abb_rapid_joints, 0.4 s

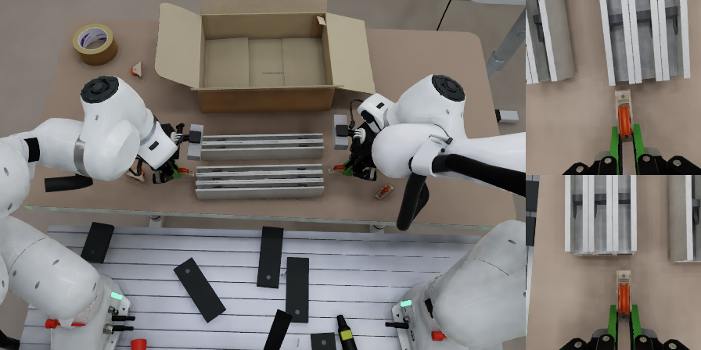R joints 48 -30 -23 -167 15 148 -78, 300 -200 45, -2 36 -93, 100 6 0, 13. L joints -28 -35 -3 -170 -19 143 72, 277 218 46, 2 -20 -98, -100 -5 -1, 13. Camera -196 -9 1026, 43 1 -90, 4 -100 0
T_ROB_R: MoveAbsJ [48.5,-29.7,-23.4,-167.2,14.5,147.6,-77.6], vmax, fine, tool0;
T_ROB_R: g_MoveTo 13.2;
T_ROB_L: MoveAbsJ [-27.6,-34.9,-3.3,-169.9,-18.6,142.7,72.4], vmax, fine, tool0;
T_ROB_L: g_MoveTo 13.4;

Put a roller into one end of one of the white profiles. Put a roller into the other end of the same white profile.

T_ROB_R: MoveAbsJ [49.5,-28.7,-23.3,-166.6,15.4,148.2,-77.7], vmax, fine, tool0;
T_ROB_R: g_MoveTo 0.1;
T_ROB_L: MoveAbsJ [-27.8,-34.8,-3.4,-169.8,-18.8,142.6,72.2], vmax, fine, tool0;
T_ROB_L: g_MoveTo 0.3;
